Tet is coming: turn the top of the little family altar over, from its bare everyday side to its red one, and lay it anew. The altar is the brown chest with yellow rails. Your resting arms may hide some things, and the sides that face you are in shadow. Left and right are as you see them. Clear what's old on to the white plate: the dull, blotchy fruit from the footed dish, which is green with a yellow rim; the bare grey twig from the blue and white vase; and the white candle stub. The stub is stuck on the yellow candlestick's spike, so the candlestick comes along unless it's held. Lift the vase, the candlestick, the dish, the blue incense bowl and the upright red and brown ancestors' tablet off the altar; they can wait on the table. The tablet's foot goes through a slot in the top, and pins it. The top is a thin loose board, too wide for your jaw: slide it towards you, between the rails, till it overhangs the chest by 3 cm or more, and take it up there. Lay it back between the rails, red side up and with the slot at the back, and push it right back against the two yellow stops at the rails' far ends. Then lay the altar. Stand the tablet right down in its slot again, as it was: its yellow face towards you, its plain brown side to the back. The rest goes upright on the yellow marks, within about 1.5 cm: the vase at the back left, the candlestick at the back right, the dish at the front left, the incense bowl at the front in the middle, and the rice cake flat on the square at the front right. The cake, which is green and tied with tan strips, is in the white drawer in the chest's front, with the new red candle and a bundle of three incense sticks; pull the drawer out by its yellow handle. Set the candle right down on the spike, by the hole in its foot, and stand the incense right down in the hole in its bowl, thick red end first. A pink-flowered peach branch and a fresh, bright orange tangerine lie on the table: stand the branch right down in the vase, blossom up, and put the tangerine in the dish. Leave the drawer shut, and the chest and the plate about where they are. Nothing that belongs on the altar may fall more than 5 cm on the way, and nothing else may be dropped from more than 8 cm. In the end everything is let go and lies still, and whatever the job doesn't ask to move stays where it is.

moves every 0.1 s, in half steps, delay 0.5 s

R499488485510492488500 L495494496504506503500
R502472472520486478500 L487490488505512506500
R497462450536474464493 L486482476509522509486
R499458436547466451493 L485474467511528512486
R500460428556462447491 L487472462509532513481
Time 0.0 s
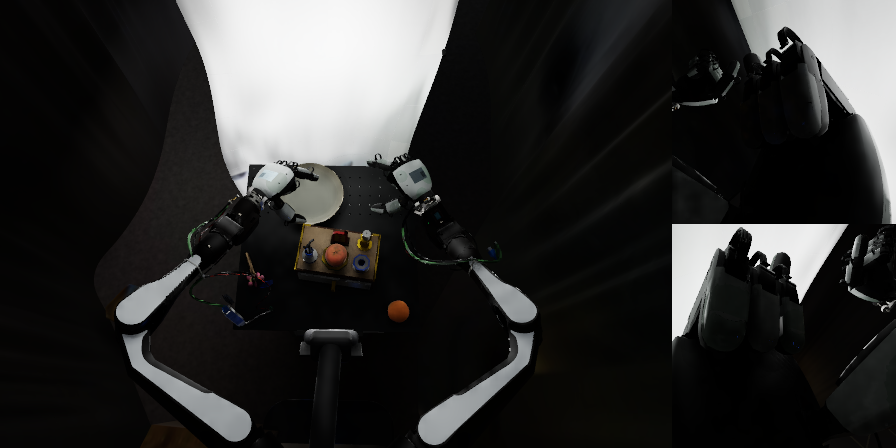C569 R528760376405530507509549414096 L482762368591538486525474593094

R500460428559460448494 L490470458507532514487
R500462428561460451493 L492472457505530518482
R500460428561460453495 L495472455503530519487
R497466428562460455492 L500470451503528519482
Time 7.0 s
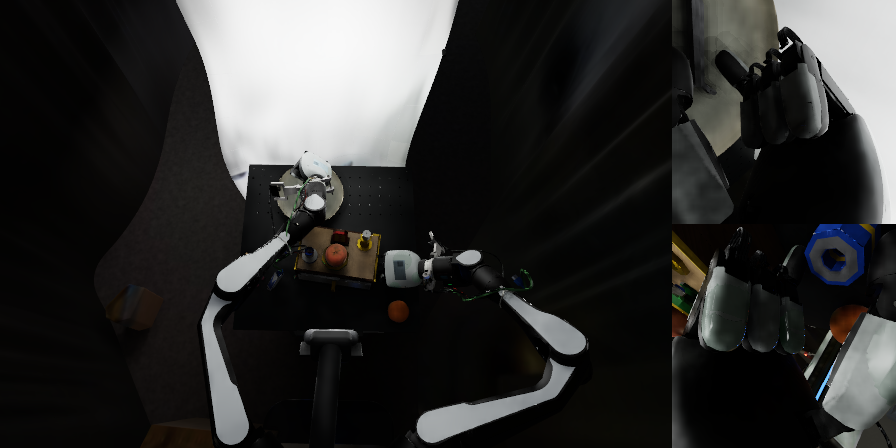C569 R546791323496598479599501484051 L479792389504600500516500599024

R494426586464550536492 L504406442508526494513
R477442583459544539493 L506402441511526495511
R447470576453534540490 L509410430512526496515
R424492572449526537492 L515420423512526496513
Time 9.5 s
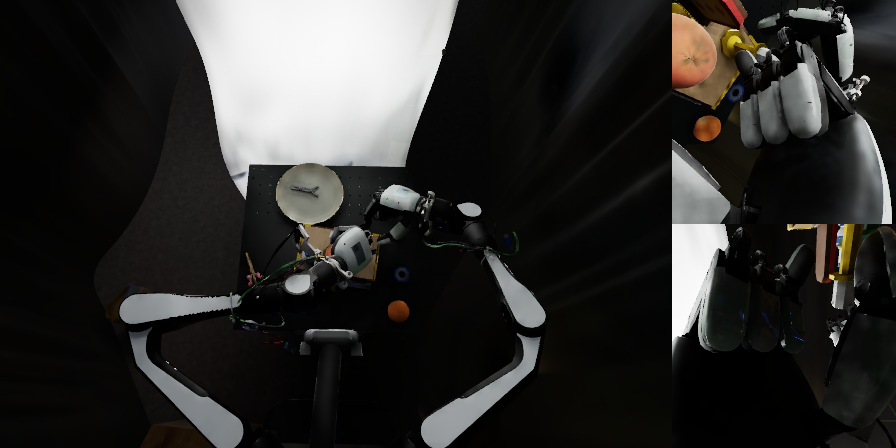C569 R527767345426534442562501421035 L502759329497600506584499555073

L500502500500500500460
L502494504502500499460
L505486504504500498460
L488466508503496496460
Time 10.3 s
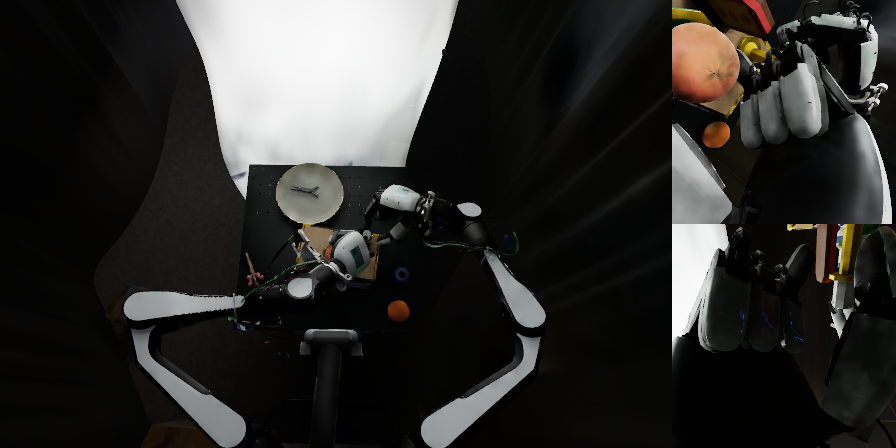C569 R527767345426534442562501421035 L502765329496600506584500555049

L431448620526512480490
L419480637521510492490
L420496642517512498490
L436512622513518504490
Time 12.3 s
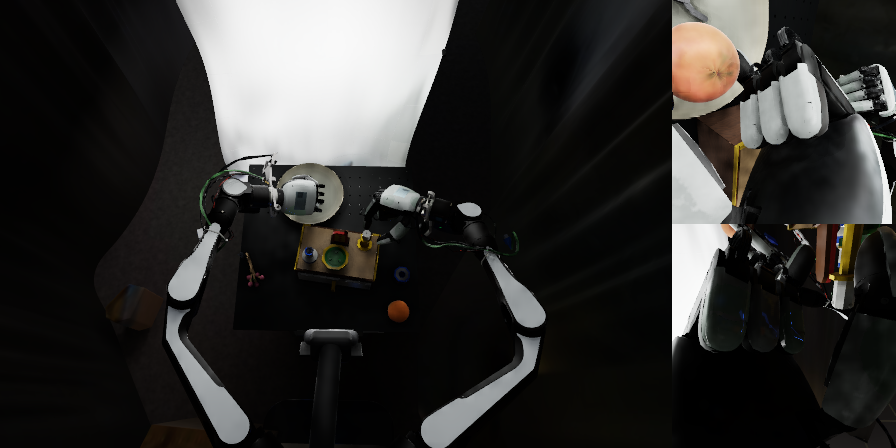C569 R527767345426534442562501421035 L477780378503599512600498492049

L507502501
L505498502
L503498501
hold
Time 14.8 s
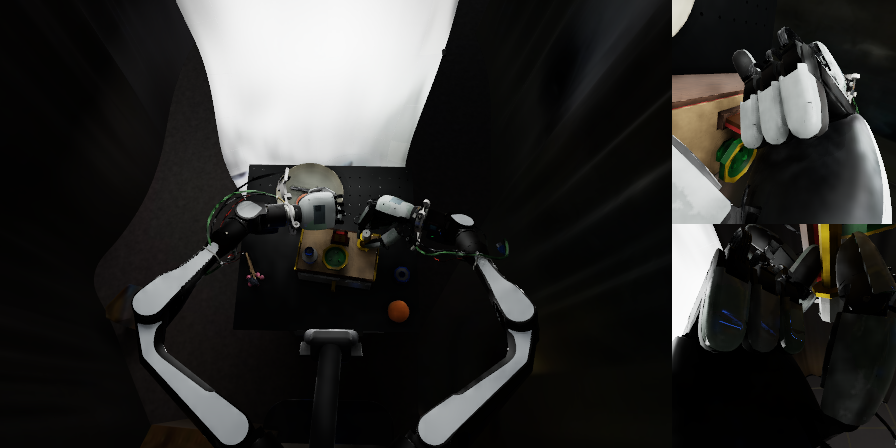C569 R520768340420510440560500420012 L492769363515598511599484504067

L550446452492470493492
L567452450488474495494
L590468452486476503489
L611478448484476508492
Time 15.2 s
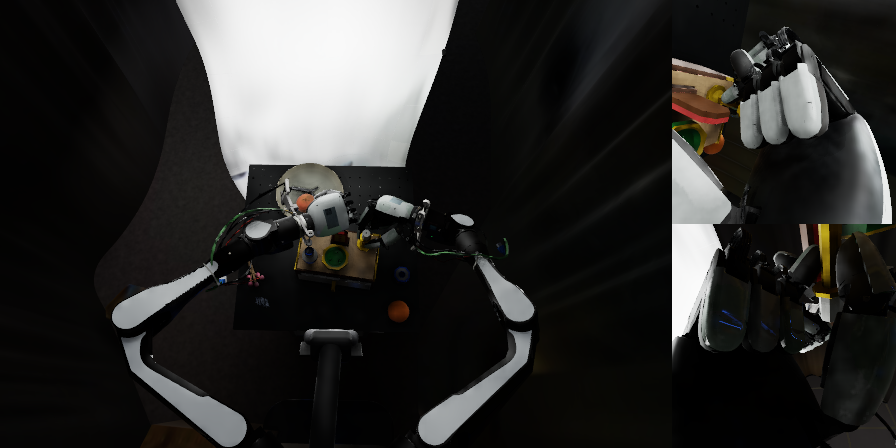C569 R520768340420510440560500420012 L498759355521597512594477526061

L608490452481476516487
L601500451481476521491
L563502466486478521491
L533504477490482516495
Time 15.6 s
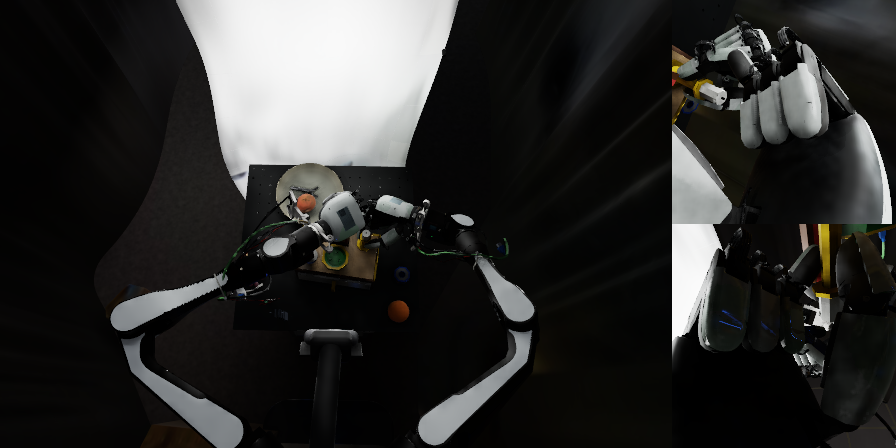C569 R520768340420510440560500420012 L505750348521597509584477549052

L514502488496490509500
L505498497
L504498500
hold
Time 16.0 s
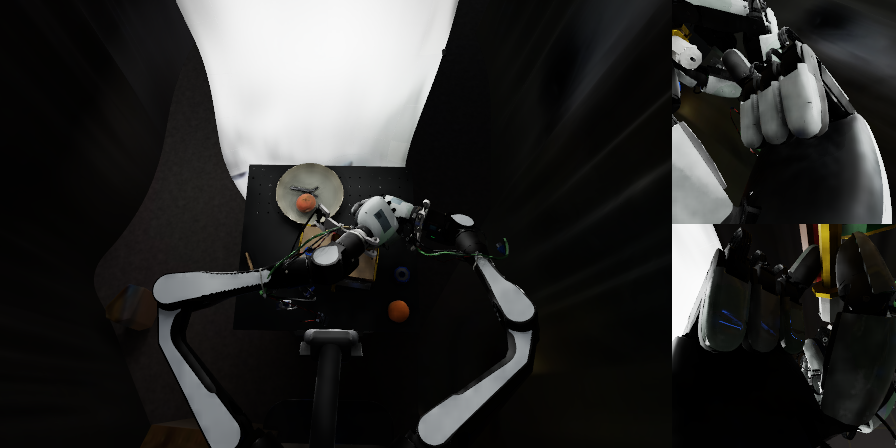C569 R520768340420510440560500420012 L519750340510599499574493567039

hold
hold
hold
L487508514490496489500
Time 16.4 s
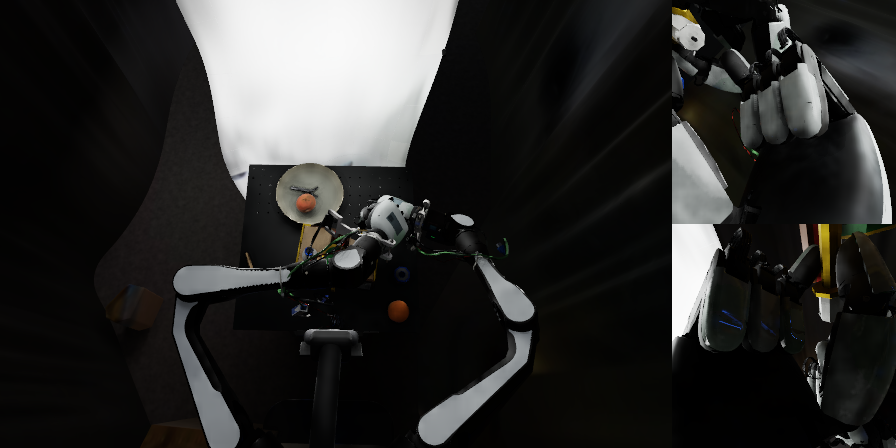C569 R520768340420510440560500420012 L522750338504600496570500571036

L475518526480490479500
L480528522477490476500
L490536512477494478500
L499536503486498485500
L498528505496500493500
L496514505499502498493
L496508500498502501493
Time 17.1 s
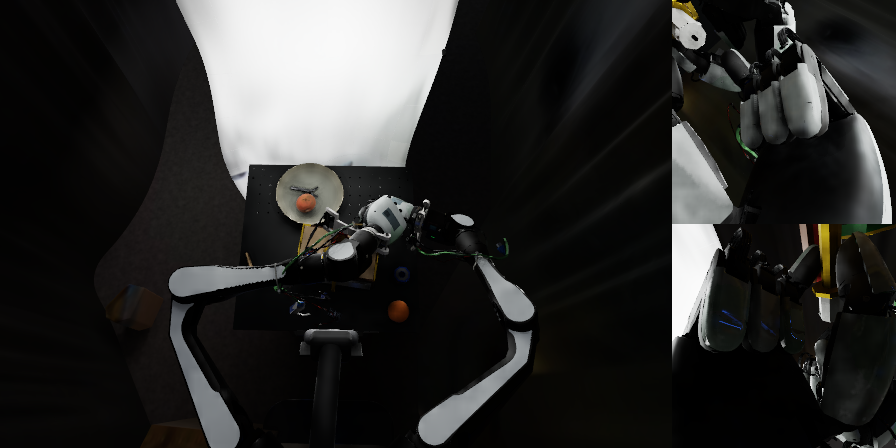C569 R520768340420510440560500420012 L522752339514598487568500573036

L496504502500500500469
L496504502500500500471
L498500501500500500483
L501494502502500499486
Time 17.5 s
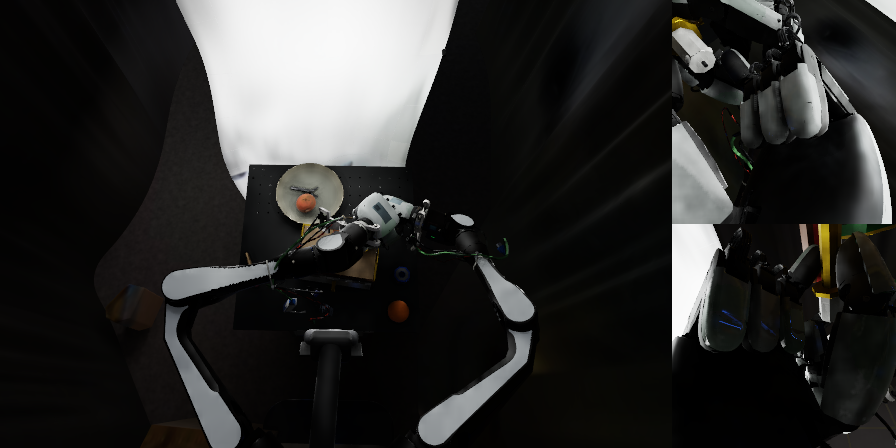C569 R520768340420510440560500420012 L522757340523595480567499574035

L504474503502500499486
L504460500502500499486
L486464512501494497490
R502506504 L466474522504490498490
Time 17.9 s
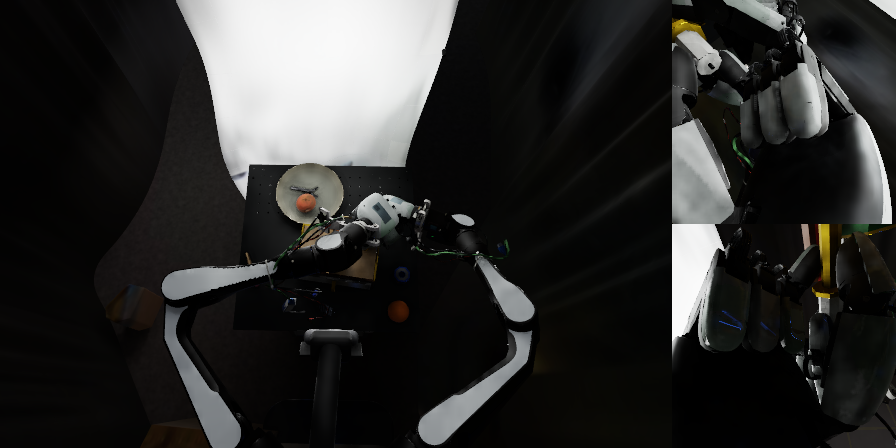C569 R521768340420510441559500419012 L522757340523595480568499574018

L429488550504480494490
L394500574504470491490
R520476499501504502491 L387514587504468491490
R538456496501508502491 L389530590502468495490
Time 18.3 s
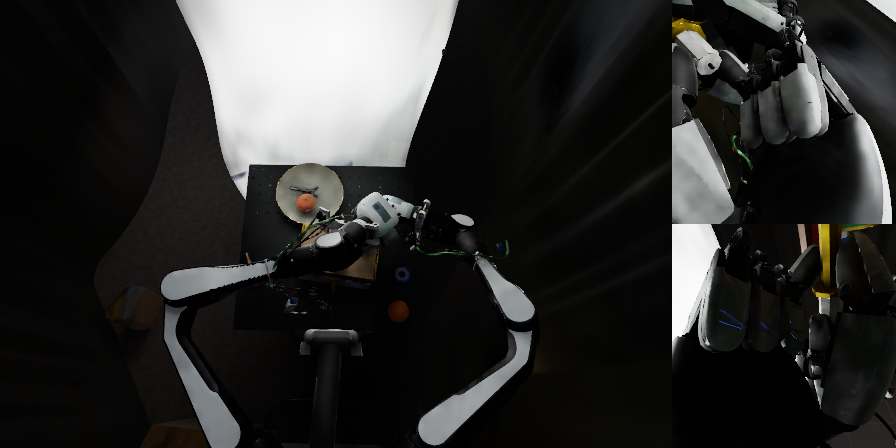C569 R520767340420509440560500420012 L521754340523595478567500574018

R588458509505524502491 L412558583497472499490
R631468528509538504491 L433578576497476504490
R632518525502540499491 L460606567495482507490
R612562517496538493491 L480622562492488511490
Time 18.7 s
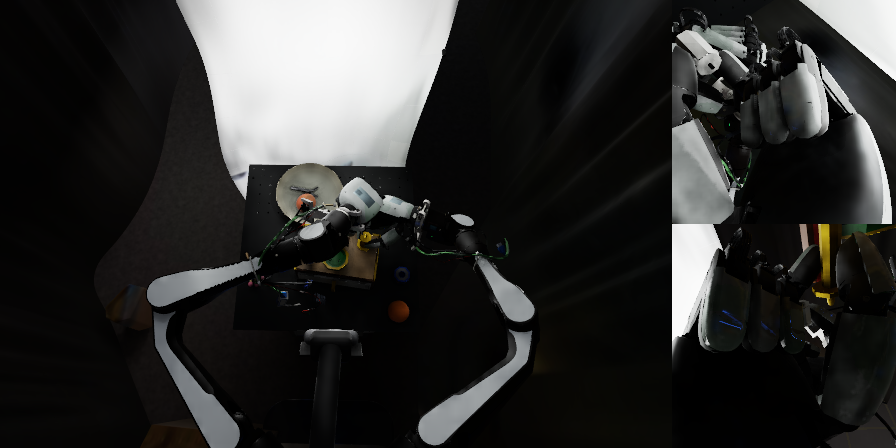C569 R521768340420511441560500420012 L511751349531594485558494581018

R568606506492532493491 L491626558492490511490
R537630497489526496491 L498620557494490510490
R515612499490520498491 L505592536497496508490
R505584504495516503491 L511568517498500505490
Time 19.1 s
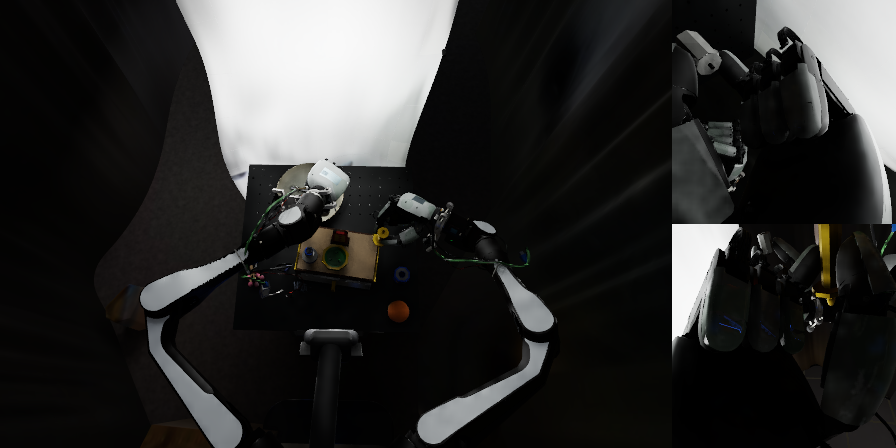C569 R534763342412510454547504412012 L495761365534594491541493591018

R496546505498508505491 L515544503
R494526501 L513530500
R493512499 L506516499
R494504501 L502508499
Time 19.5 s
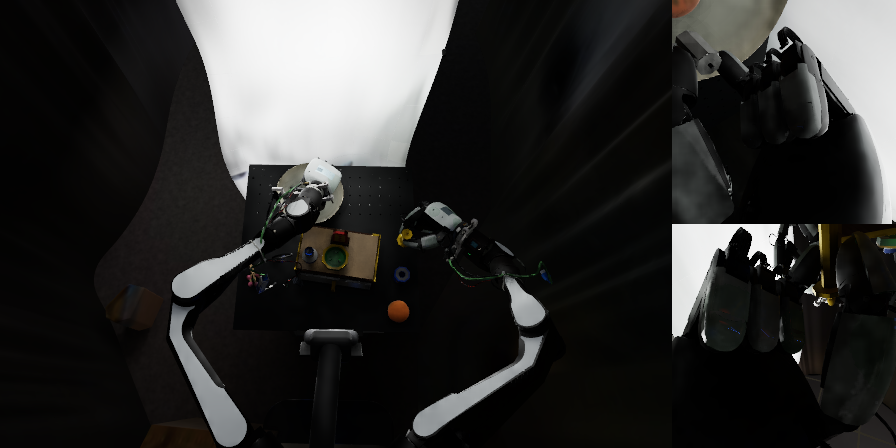C569 R548777346405514473527502404012 L490780376530595491534498594018

L499504498
L497504499
L497504499
hold
